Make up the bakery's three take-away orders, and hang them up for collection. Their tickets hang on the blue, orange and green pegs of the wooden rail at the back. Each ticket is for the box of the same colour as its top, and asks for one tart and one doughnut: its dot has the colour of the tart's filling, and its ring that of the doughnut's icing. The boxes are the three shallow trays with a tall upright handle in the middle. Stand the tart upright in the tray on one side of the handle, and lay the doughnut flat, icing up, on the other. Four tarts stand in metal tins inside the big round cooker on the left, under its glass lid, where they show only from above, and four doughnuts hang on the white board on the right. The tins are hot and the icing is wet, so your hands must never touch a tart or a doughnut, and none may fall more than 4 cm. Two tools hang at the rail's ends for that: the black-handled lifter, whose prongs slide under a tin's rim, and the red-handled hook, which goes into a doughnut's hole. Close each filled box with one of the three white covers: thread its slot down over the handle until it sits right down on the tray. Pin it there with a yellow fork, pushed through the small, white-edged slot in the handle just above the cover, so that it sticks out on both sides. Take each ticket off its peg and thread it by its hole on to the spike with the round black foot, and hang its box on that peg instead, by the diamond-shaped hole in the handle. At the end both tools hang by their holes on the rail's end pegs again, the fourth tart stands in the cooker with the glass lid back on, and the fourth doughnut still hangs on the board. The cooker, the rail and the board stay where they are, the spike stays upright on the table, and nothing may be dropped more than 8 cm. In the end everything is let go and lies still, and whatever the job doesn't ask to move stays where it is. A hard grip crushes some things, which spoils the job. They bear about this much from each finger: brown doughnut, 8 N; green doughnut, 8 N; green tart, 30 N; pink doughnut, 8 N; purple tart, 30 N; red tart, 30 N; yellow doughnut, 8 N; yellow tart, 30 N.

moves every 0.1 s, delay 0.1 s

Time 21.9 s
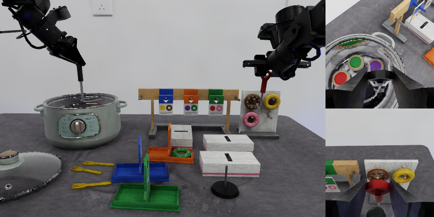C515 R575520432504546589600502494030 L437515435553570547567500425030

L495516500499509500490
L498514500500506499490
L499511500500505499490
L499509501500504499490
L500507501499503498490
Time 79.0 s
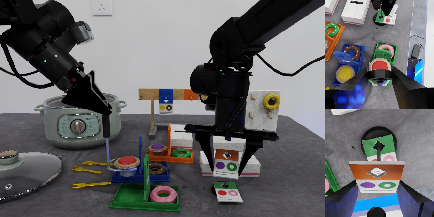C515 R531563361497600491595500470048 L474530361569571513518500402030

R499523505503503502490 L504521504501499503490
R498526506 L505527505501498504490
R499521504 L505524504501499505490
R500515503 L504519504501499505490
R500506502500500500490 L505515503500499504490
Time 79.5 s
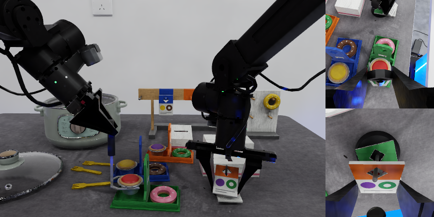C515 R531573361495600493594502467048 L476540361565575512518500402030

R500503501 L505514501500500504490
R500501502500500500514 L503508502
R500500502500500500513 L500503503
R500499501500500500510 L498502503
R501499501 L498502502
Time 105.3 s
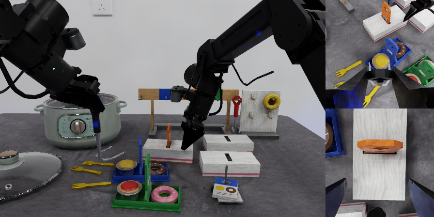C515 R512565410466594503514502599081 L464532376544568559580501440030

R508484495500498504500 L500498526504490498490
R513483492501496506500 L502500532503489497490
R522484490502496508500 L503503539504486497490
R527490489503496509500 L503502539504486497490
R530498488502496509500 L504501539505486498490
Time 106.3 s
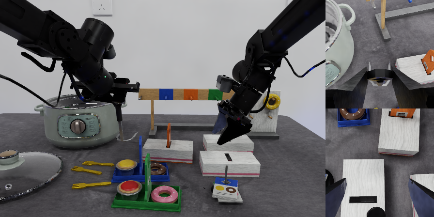C515 R533558399448586502506501600081 L470536408522560577596500473030

R530506485501497504500 L506506536503489499490
R531507485500499503500 L506506536503490499490
R519503490 L506507535502491500490
R506500495 L506507534502491500490
R499498497 L502506521501494500490
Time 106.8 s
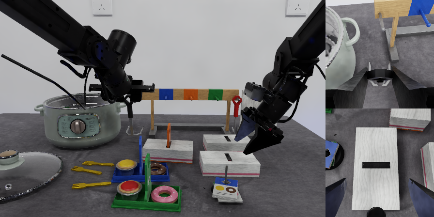C515 R546561393445583503505500600081 L474539425511556582599500487030

R499499497 L501506518501495501490
R499499497 L502506519500496501490
R499499497 L501508519500495501490
L499508514499496501490
L499506511500497501490
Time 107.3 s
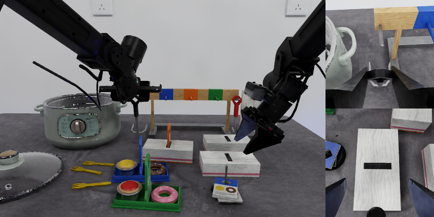C515 R545561393444583502504500600081 L477541434506555583600500493030

L500505509
L500504509
L500504509
L500505508
L500506507
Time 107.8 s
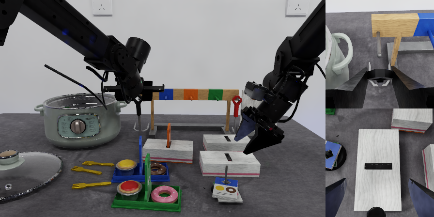C515 R545561392444583502504500600081 L479541439505554584600499495030

L499505505499498501490
L498505503
L497505501
L497505500
L497504500
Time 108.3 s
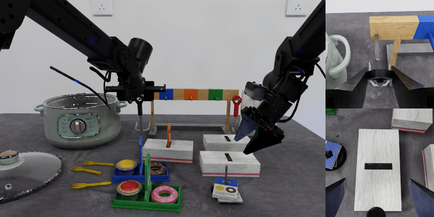C515 R545561392444583502504500600081 L479542440504554584600499495030

L497505500
L498504500
L498502500
hold
hold
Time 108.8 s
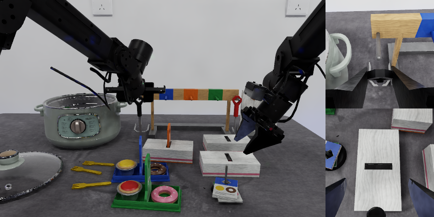C515 R545561392444583502504500600081 L479543440503555583600500496030

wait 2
R500509502501499500500 L501504507496501500490
R501517504 L503507515492502500490
R501524504 L502507520487502500490
R501526503 L502505520485501500490
R501520502 L500505515486500500490
R501514502 L499506511488500501490
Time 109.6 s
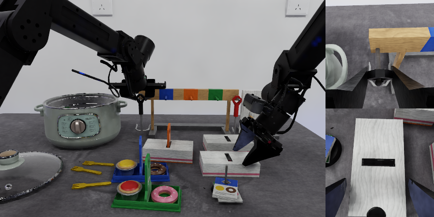C515 R545569392444583501503500600081 L480543450503566575600500496030

R501506502501500499460 L499507506493501501490
R501503501500500499460 L500507504498501500490
R501502501500500499460 L502504502
R501502501500500499460 L503501502
R501502500500500499460 L502502501499501499514
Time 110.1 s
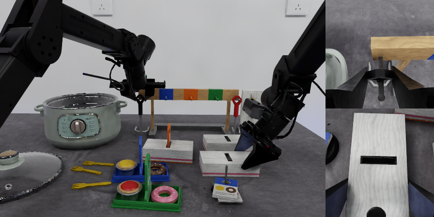C515 R545571393444583502503500600072 L479545453502571571600500497030

R502501500 L502502500499501499511
R501492499499501499490 L501501499499500500509
R501482498
R499469497499501500490 L501496493
R497463496499502500490 L501491488
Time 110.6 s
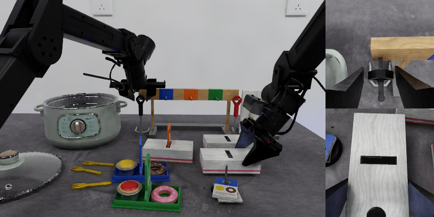C515 R545567392444583501503500600072 L479545452502571570600500497040

R496468495 L501489487499501501500
R492469491498502500490 L502485485499504501500
R489468488498503500490 L502485480497507501500
R490471489 L504486482497508500500
R487476488500503499490 L500487477497513500500
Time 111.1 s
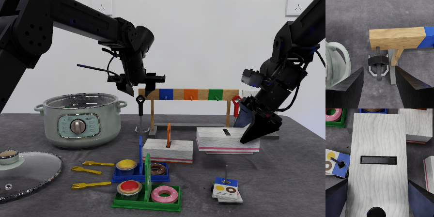C515 R542552389444583502505501600072 L480539446505572569600500492040

R483479486500503499490 L495492470496517501500
R477480484 L492495467496521501490
R476484484500503500490 L492498468496522501490
R474488483500504500490 L492505467495522502494
R474490484501504500490 L491509465494522503500
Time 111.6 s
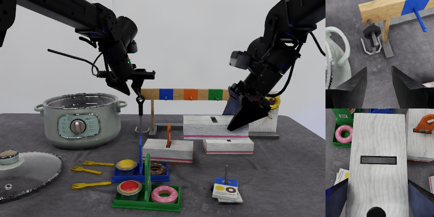C515 R531543381445583503506501600072 L476537432522578559594499466031

R472492485501504500490 L490511464494523504500
R472494486501504500490 L490512464494523504500
R471496486501504500490 L489513465495522504500
R470498486501504500490 L489514465496522503500
R469500487502504500490 L488514465496522504500
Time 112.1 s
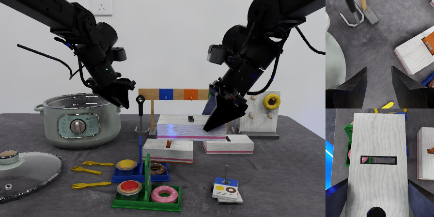C515 R517540372445583504508501600072 L470543416534584542578500438031

R470501488502504501490 L488514466496521504500
R470502488502504501490 L488515466497520504500
R469504488502504501490 L488516466497520504500
R470506486501503501490 L487515467498520504500
R471506485500501502490 L487515467498519504500
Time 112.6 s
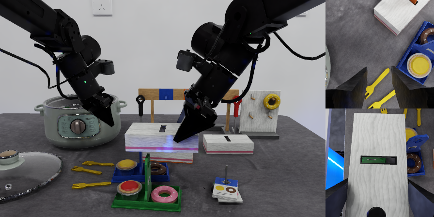C515 R502543364446584505510501600072 L463551401538589526557500418031

R482503493 L488515467498518504500
R492500501 L488515467498517504500
R498498506502502501490 L488515467498516503500
R498498505 L488515467498516503500
R498498505 L493509478499511501500
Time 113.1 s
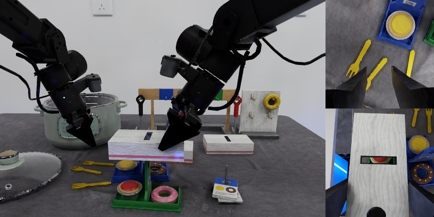C515 R496545360445583503509502600072 L455559387536592515535502406031

R498497505 L494507481500509501500
R498497504 L493508481500508501500
R499498502 L493509479500508501500
R499498502 L494507483500506501500
R499498501 L496505486500504500500
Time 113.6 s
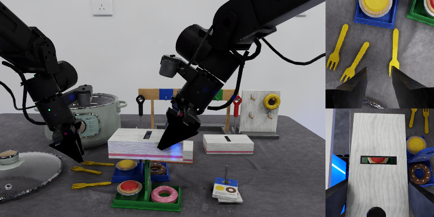C515 R496544361445583505510501599072 L451563379534593510523502403031

L496504489499503500500
L497504490499503500500
L498503490
L498503490
L498502490499502500500
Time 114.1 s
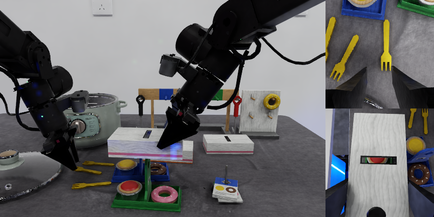C515 R496544361445583505511501599072 L449566375534594509519502402031

L498502491
L499501493
L500501494
L500500496
L500499496
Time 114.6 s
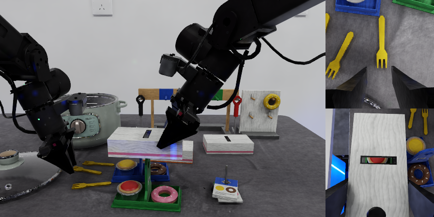C515 R496544361445583505510501599072 L448567373533594508518502402031

L500499497
L501499496
L501500497
L501500497
L501500498
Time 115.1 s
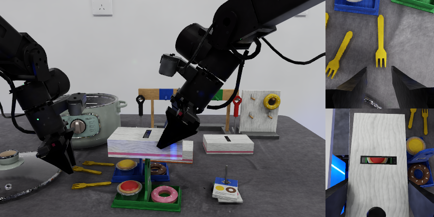C515 R496544361445583505510501599072 L448567373533594508518502402031

hold
hold
hold
R499509501500500501490 L503508501
R497518501501500502490 L507516503
R498526500 L509522504
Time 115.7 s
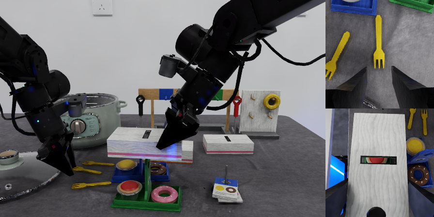C515 R496545361444583506511500599072 L449568372534594507517501401031

R498528500 L510523505
R498525501 L507518504
R498521500 L505513503500499500500
R499523500 L502506502500499500469
R501529499 L501503501500500500469
